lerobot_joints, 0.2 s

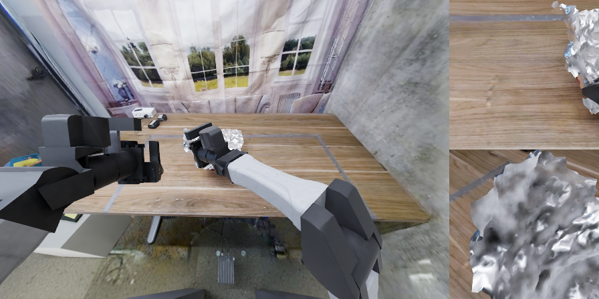R joints 38 127 103 -3 -8 2, 477 148 126, 61 64 -46, 69 -72 -9, 9. L joints 0 72 72 -41 -1 0, 339 253 237, 76 2 -64, 1 -100 -2, 74. Camera 109 24 575, 69 2 -73, 1 -100 -1
{"right_j1.pos": 37.7, "right_j2.pos": 127.1, "right_j3.pos": 102.6, "right_j4.pos": -3.1, "right_j5.pos": -7.8, "right_j6.pos": 1.6, "right_grip.pos": 12, "left_j1.pos": 0.4, "left_j2.pos": 71.7, "left_j3.pos": 72.2, "left_j4.pos": -40.7, "left_j5.pos": -0.8, "left_j6.pos": 0.2, "left_grip.pos": 100}

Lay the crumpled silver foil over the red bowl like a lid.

{"right_j1.pos": 37.7, "right_j2.pos": 127.6, "right_j3.pos": 99.1, "right_j4.pos": -1.7, "right_j5.pos": -7.6, "right_j6.pos": 2.3, "right_grip.pos": 7, "left_j1.pos": 0.4, "left_j2.pos": 71.7, "left_j3.pos": 72.2, "left_j4.pos": -40.7, "left_j5.pos": -0.8, "left_j6.pos": 0.2, "left_grip.pos": 100}
